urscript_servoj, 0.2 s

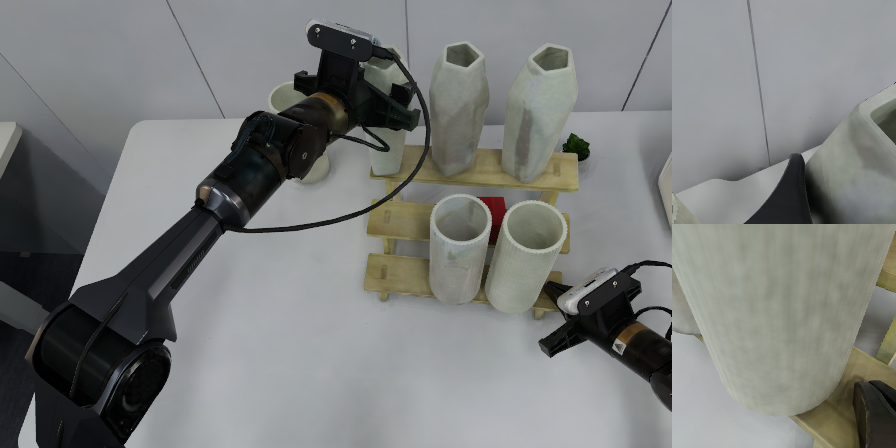R joints 2 116 -22 -32 -61 -5, 344 -190 65, 71 51 -49, 60 -80 2, 0. L joints -26 107 -94 -1 17 2, 516 54 341, 80 -40 -44, -45 -90 0, 71. Camera 5 -2 862, 49 17 -86, 8 -99 -14
servoj([0.0339, 2.0259, -0.3895, -0.5600, -1.0725, -0.0852]) # right
rq_move(255) # right
servoj([-0.4591, 1.8683, -1.6454, -0.0247, 0.3022, 0.0397]) # left
rq_move(74) # left

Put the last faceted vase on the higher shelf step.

servoj([0.0261, 2.0595, -0.3795, -0.5457, -1.0079, -0.0887]) # right
servoj([-0.4582, 1.8681, -1.6125, -0.0514, 0.2593, 0.0619]) # left
rq_move(179) # left
